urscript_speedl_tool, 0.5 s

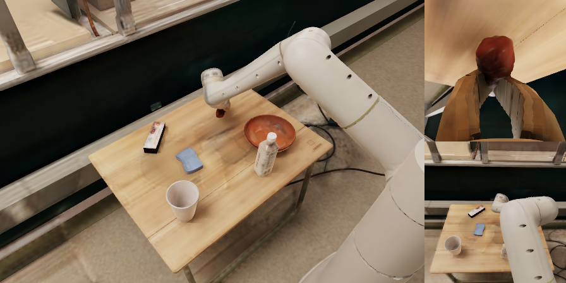R 45 891 1048, 13 81 57, -98 0 21, 41. Camera 952, 0 73 69, 100 0 0

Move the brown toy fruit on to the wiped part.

speedl(in_tool([-0.126, 0.023, 0.132, -0.15, -0.01, -0.20]), a=5)
rq_move(255)
